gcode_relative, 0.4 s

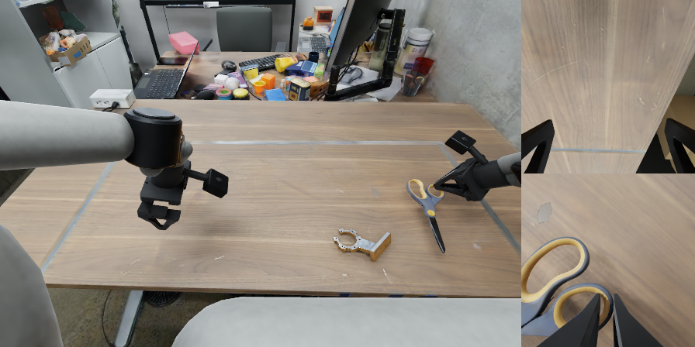R 488 -380 60, 46 37 -81, 65 -76 2, 11. L 376 251 117, -1 24 -97, -100 -4 0, 89. Base. Camera 62 60 535, 70 0 -72, 1 -100 0

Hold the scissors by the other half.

T1 G91 G1 X-4.5 Y52.7 Z10.5 A-0.1 B1.0 C7.4 S0.0
